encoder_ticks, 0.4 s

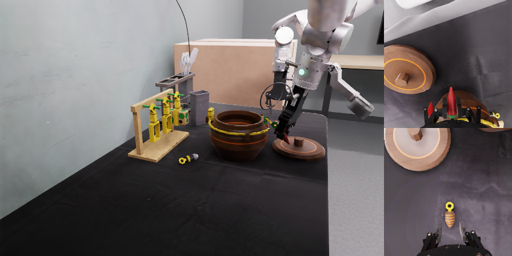R joints 96 56 -122 -83 30 3 59, 419 -276 60, -5 34 -94, 98 17 1, 33. L joints -109 7 126 -106 12 -4 -53, 356 5 89, 25 -8 -97, 25 97 -1, 16. Camera 275 695 364, 42 -83 -37, -90 -44 -2
3144,2690,659,1106,2395,2084,2721,33,812,2131,3482,844,2182,2003,1450,16

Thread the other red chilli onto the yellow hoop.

3144,2690,659,1106,2395,2084,2721,34,846,2136,3470,871,2211,1982,1435,0
